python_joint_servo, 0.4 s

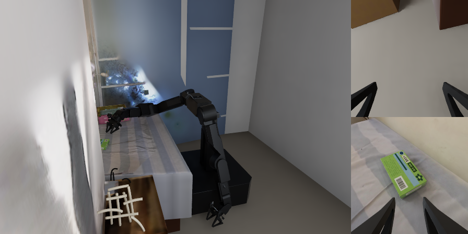R joints -69 17 54 -53 -59 20 44, 799 -46 78, 57 60 -56, 73 -68 1, 41. L joints -8 -19 7 1 -4 0 59, 156 455 -492, 79 20 -58, 0 -95 -32, 99. Torso joints 253. Base. Camera 718 1546 796, -25 -90 -37, -96 27 0
right.servo_j([-1.206, 0.297, 0.947, -0.932, -1.033, 0.345, 0.772])
right.gripper.move(0.041)
left.servo_j([-0.146, -0.331, 0.122, 0.010, -0.075, -0.007, 1.036])
left.gripper.move(0.099)
torso.move(0.253)
base.move(0.000, 0.000, 0.000)

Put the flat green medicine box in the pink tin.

right.servo_j([-1.206, 0.284, 0.952, -0.928, -1.024, 0.345, 0.762])
